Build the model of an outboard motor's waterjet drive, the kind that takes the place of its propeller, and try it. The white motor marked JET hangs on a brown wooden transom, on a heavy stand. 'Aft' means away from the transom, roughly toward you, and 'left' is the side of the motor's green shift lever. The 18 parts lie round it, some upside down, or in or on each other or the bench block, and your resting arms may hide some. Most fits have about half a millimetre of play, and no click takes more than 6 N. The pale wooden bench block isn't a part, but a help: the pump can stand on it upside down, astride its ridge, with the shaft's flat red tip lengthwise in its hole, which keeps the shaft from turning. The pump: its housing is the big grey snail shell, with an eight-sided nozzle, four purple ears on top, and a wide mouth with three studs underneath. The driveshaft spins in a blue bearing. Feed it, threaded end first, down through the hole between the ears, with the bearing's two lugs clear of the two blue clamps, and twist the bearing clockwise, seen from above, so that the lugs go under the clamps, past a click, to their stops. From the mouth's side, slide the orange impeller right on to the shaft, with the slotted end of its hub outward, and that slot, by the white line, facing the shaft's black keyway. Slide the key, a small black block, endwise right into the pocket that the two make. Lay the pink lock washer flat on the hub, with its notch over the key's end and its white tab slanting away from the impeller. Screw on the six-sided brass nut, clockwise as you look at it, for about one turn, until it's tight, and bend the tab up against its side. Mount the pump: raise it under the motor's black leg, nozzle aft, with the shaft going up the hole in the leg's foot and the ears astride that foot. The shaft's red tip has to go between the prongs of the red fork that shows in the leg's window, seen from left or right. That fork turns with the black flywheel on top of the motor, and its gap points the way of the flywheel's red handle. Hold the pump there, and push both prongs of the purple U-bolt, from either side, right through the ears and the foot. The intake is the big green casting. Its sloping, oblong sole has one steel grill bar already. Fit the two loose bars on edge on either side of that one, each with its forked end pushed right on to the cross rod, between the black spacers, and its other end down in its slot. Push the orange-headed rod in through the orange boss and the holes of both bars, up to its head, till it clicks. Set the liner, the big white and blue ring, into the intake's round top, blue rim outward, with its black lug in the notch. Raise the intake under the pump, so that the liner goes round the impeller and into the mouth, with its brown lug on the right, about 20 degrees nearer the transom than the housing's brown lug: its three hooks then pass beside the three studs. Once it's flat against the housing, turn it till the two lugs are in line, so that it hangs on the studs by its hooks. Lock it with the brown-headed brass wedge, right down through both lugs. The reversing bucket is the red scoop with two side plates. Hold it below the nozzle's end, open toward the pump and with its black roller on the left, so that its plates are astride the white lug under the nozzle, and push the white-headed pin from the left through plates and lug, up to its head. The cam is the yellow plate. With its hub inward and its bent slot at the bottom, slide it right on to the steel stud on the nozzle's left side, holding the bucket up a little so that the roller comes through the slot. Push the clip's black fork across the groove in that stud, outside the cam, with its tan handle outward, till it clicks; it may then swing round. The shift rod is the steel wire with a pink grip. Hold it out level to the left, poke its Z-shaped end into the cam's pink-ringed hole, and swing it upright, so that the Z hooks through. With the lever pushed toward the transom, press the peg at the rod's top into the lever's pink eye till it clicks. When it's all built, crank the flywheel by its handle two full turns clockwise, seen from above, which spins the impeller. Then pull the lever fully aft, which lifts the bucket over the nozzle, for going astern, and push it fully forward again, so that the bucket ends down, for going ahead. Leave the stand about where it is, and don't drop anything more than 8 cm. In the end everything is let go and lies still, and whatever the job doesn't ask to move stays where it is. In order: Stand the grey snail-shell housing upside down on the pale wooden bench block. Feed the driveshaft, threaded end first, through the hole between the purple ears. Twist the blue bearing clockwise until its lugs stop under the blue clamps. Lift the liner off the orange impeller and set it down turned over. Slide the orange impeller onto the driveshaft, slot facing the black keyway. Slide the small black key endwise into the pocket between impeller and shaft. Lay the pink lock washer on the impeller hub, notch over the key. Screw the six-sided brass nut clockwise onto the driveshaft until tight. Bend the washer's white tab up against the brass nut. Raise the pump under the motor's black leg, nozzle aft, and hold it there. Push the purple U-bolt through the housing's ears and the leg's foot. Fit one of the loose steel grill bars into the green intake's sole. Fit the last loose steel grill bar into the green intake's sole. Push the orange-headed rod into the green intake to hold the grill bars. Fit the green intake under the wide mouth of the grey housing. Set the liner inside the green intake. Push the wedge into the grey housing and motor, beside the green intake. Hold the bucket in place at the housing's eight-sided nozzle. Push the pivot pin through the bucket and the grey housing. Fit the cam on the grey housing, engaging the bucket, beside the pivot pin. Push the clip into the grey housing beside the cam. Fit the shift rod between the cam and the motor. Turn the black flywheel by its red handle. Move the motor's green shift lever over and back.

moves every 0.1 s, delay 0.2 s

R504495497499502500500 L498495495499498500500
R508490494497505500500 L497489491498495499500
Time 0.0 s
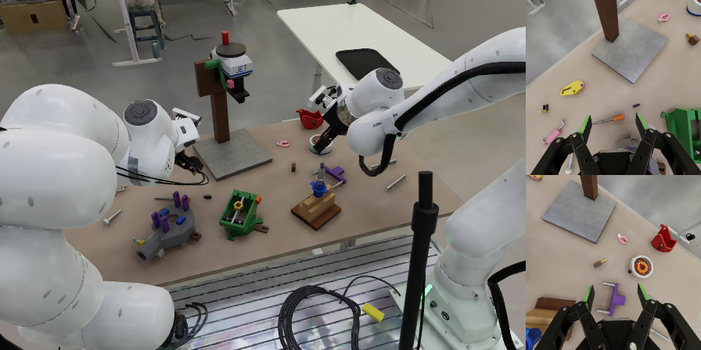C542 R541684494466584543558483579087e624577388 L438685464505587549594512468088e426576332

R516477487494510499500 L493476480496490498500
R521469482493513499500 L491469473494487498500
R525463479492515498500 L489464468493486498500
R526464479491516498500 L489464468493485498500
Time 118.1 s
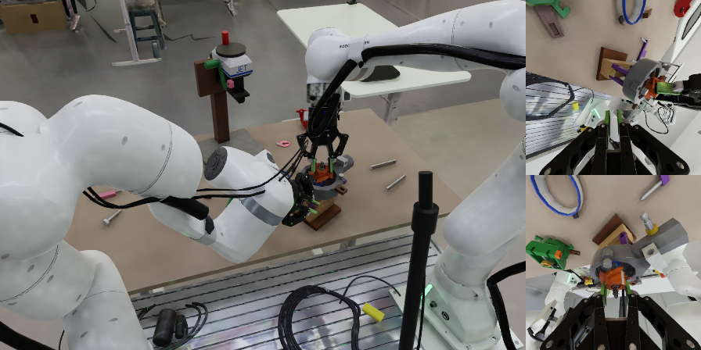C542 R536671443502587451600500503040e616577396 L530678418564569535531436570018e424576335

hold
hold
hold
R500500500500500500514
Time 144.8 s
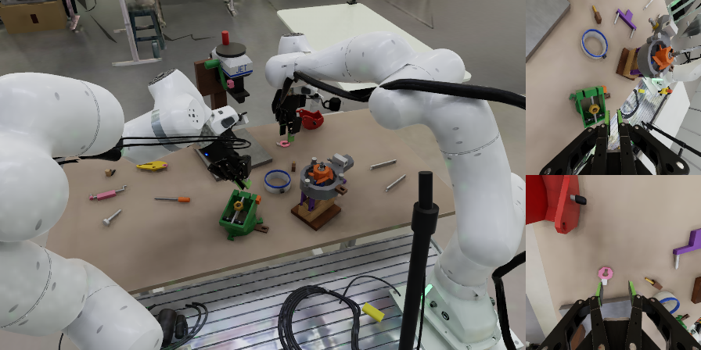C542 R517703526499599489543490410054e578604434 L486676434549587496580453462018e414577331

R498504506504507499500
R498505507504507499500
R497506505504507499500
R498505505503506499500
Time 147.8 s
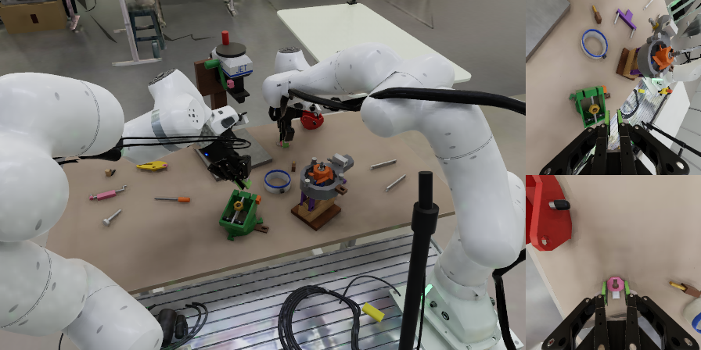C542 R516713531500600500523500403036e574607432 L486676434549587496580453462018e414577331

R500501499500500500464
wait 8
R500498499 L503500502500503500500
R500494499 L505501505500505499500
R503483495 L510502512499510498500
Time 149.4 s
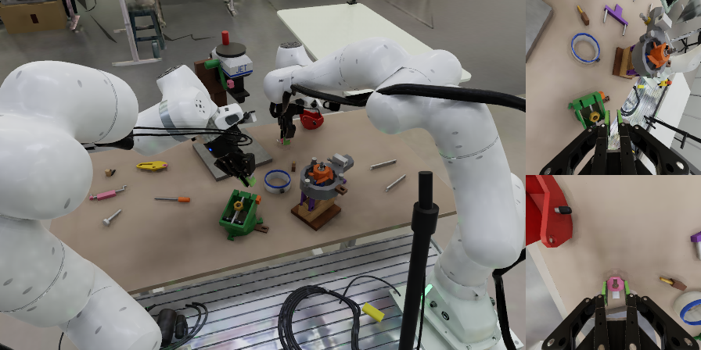C542 R517706527500600500525500403035e576602429 L489677438550586488572451450018e419577340

R511477480501497500490 L510501512500510498500
R512477478501496500490 L510502511500511498500
R511476476501496500490 L510501512500511497500
R512476476501497500490 L507501510499507498500
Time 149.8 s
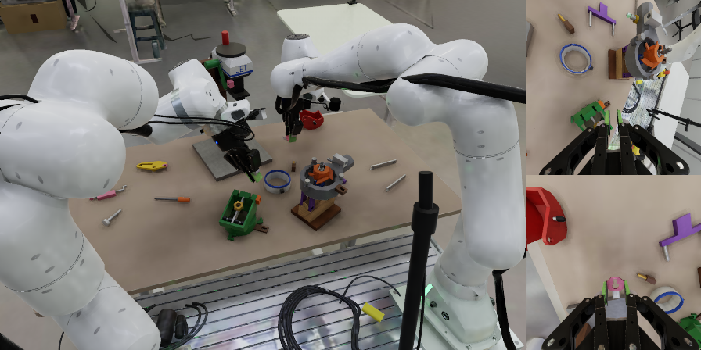C542 R521697518500600499530499404035e584593422 L493677443549585480561450438018e426577349

R512477476500497500490 L505500506500505499500
R512477475500496500490 L504500504500504499500
R511477475500496500490 L503501503
R511477474501496500490 L502501503
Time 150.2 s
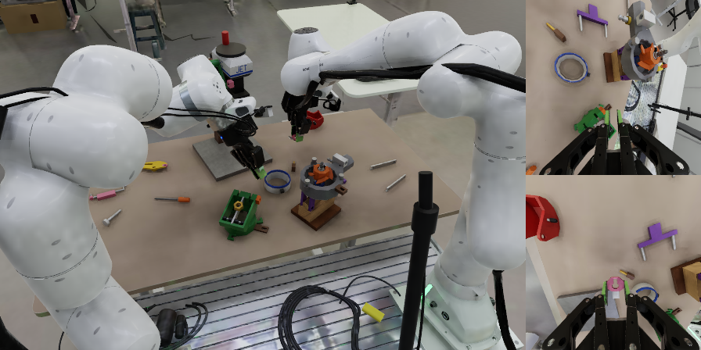C542 R525689507500600500535500406035e594585415 L496678446549584475553449432018e431579355

R511478474500496500490
R511478474500496500490
R511478474500496500490
R509479474501496500490
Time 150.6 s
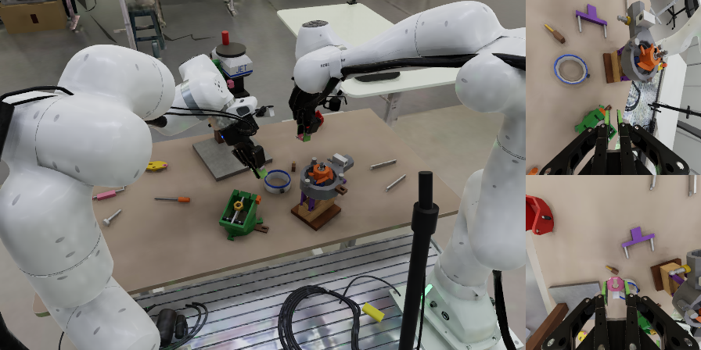C542 R529680496500600500542500409035e606580409 L496678447549583474552448432018e432579356

R510480473501495500490
R510480472500495499490
R509481472500495500490
R507481472500495500490
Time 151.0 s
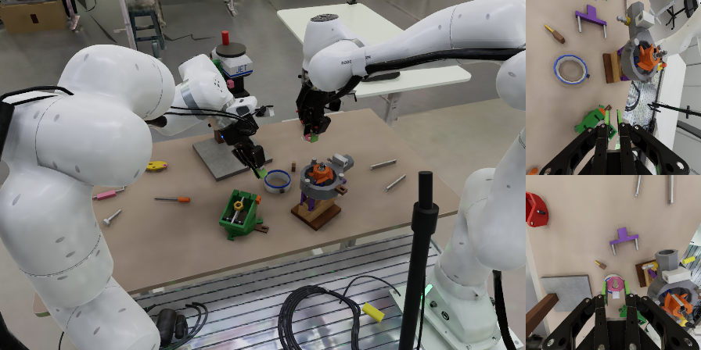C542 R533673484500600500549500413035e619577404 L496678447549583474552448432018e432579356

R507483471500494500490
R507484471500494500490
R505485470500494500490
R505487469500493500490
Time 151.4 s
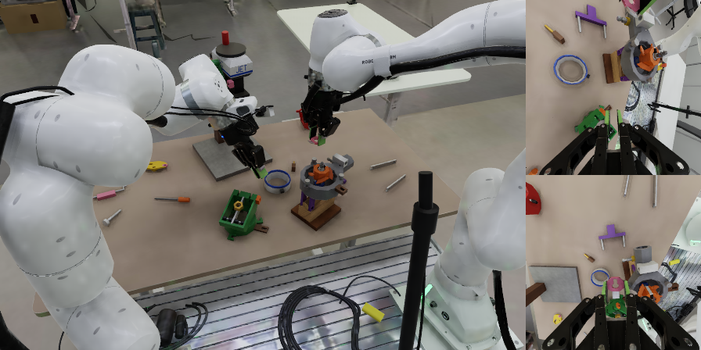C542 R535666471501600500556499417035e630577399 L496678447549583474552448432018e432579356

R503488469501493500490
R501492473501493500490
R501495479500494500490
R499497484500495500490
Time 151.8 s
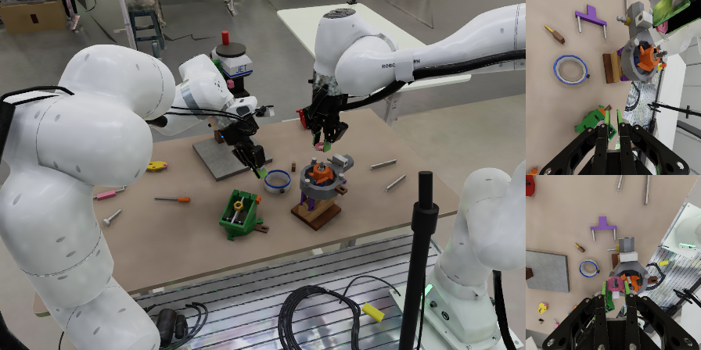C542 R537662458501600500565500424035e638578396 L496678447549583474552448432018e432579356

R499496487500497500490
R500496488499497500490
R500497492
R499497495499498501490
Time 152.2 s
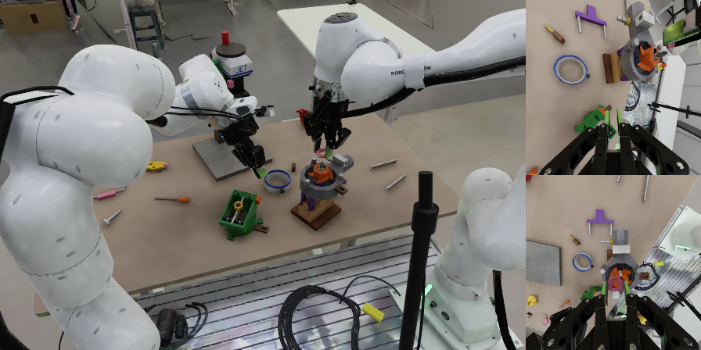C542 R536662451501600501570500429035e641579394 L496678447549583474552448432018e432579356

R499497494
R499497493500498501490
R499498494
R498498494500498500490
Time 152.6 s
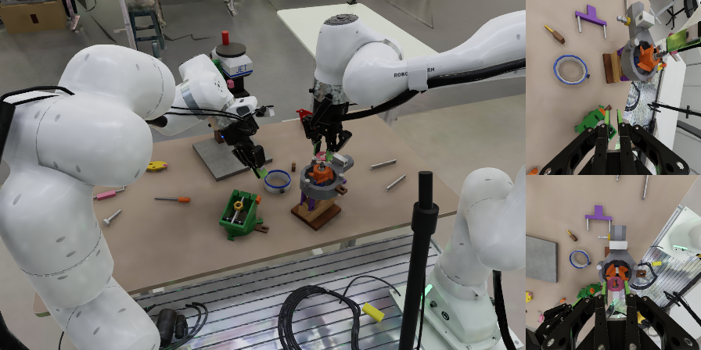C542 R536662448501600500573499431035e642579393 L496678447549583474552448432018e432579356

R499498497
R499497499
R501497502
R501497502
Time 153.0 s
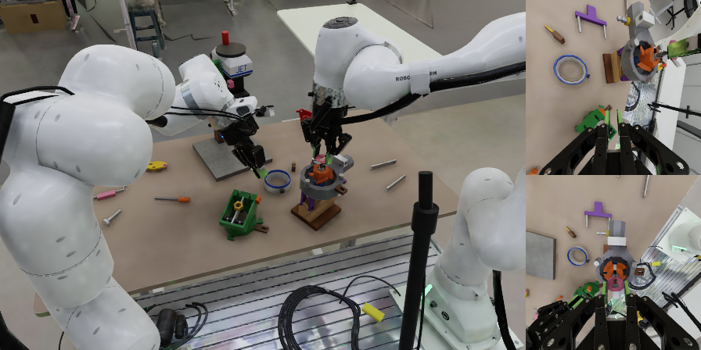C542 R535662445501600501574500433035e643579393 L496678447549583474552448432018e432579356

R500497502
R500497501
R500497501
R500497501
R500497501
R500497501
R501497501
R501498501
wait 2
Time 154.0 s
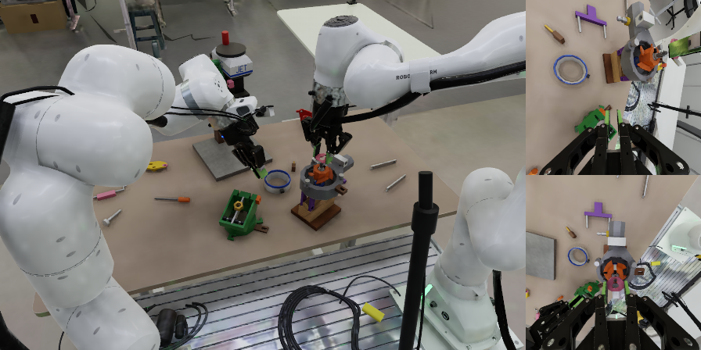C542 R535661446501600501574500433035e643579393 L496678447549583474552448432018e432579356

hold
R500501501500501500490
R500502501500502500490
R500504500499503500490
R499506500499503500490
R499505501
R499504501
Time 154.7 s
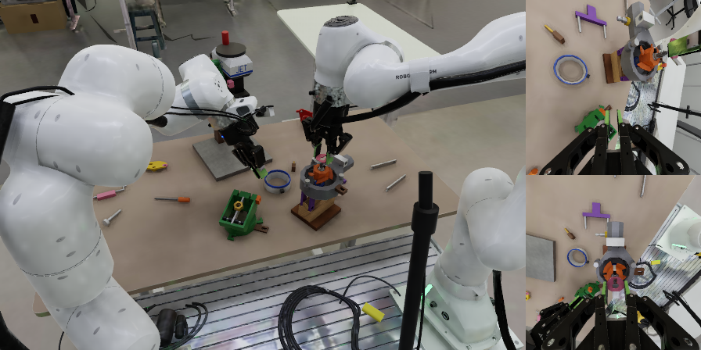C542 R536662446501600500572499431035e643579393 L496678447549583474552448432018e432579356

R500502500
hold
hold
hold
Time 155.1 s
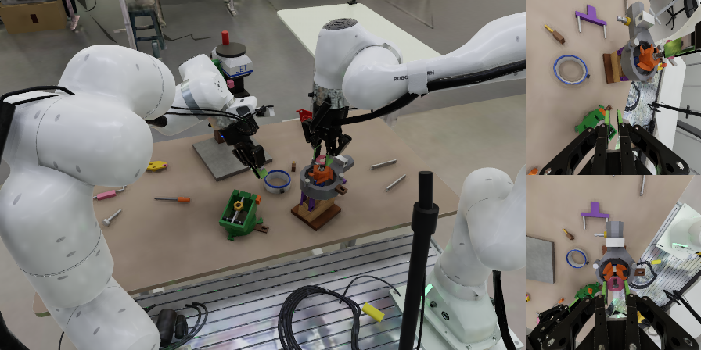C542 R536663446501600499571498430035e642579393 L496678447549583474552448432018e432579356

hold
R500501500
R500501500
R500503500
R500504500
R500506501
R499506501
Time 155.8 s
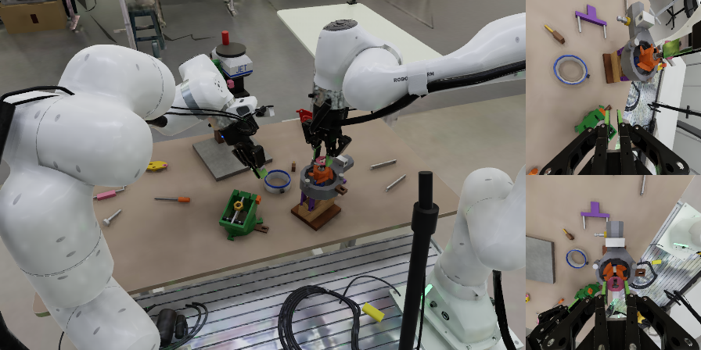C542 R536664446501600499571499430036e642579393 L496678447549583474552448432018e432579356

R499507501
R499508500
R500505500
R500503501
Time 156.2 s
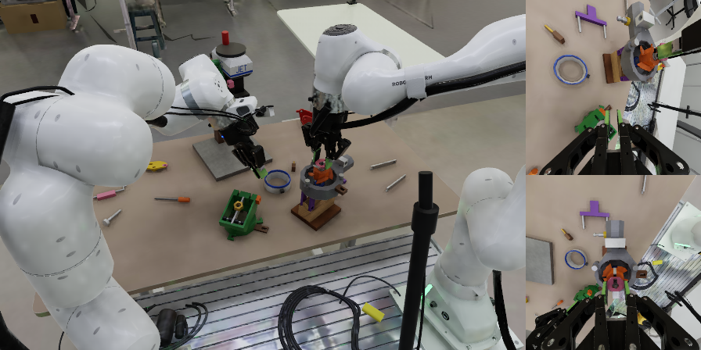C542 R536667446501600499571499430036e642579393 L497678447549583474552448432018e432579356

R499502501
R499502501
hold
hold
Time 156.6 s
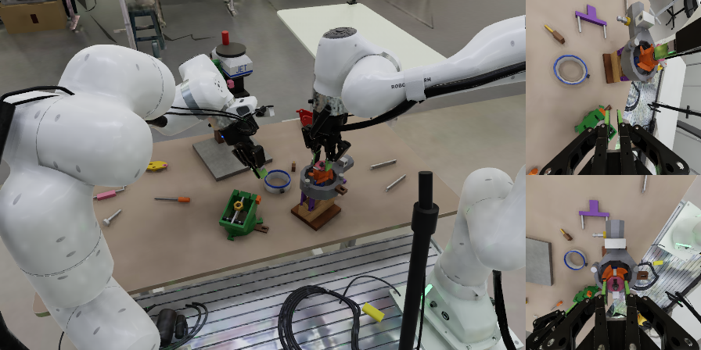C542 R536668446501600499571499430036e642579393 L497678447549583474552448432018e432579356

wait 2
R500501500
R500502500
R500504500
R500504500
R500503500
hold
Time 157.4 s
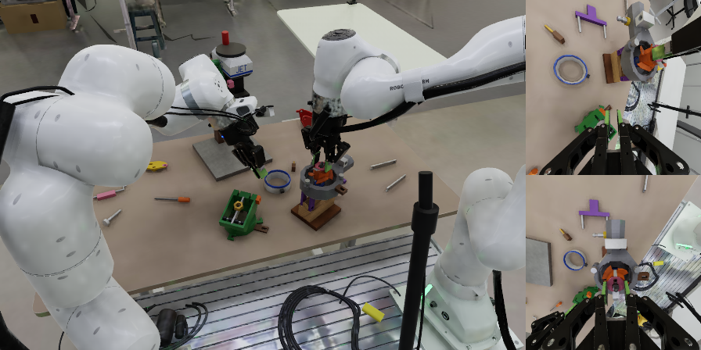C542 R536669446501600499571499430036e641579393 L497678447549583474552448432018e432579356

hold
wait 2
R500501500500500501514
R500501500500500501510
R500501500500500501510
